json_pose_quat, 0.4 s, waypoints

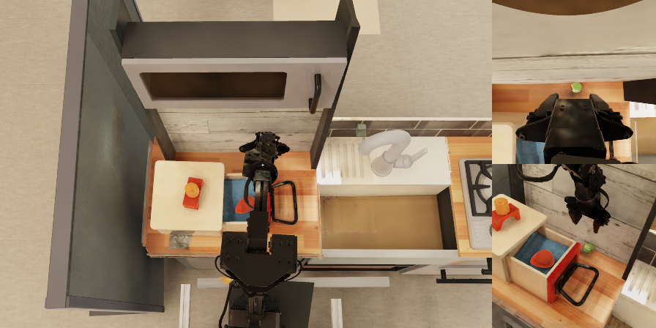R 348 -13 113, 38 0 -93, 0 -100 0, 43. Camera 1 -1 1062, 31 3 -95, 2 -100 -2
{"arm": {"position": [0.348, -0.013, 0.113], "rotation": [0.002, -0.982, -0.001, -0.191], "gripper": 0.043}}

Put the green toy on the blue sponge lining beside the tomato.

{"arm": {"position": [0.357, -0.017, 0.035], "rotation": [0.005, -0.985, -0.007, -0.173]}}
